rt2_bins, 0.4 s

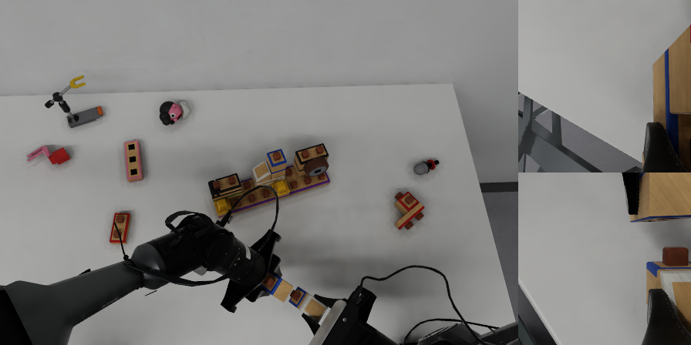R 95 -104 109, 57 54 -62, 77 -61 19, 31. L 150 -28 98, -9 -42 -90, 78 -59 20, 31. Camera 5 1 853, 43 -3 -90, -6 -100 1

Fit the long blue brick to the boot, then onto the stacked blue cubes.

0 128 128 128 128 127 129 206 128 128 128 128 128 128 206
